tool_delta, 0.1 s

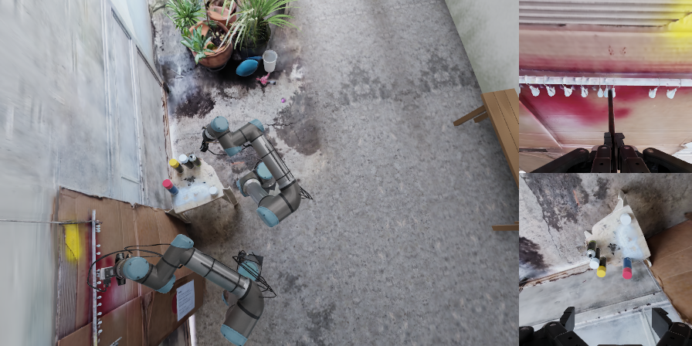R -320 1370 501, -46 89 4, -15 -3 -99, 87. L -627 1188 -158, -63 77 -11, -17 0 98, 7. Camera 2235, 0 97 23, 100 0 0

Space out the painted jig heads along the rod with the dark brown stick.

L508501508500500500493
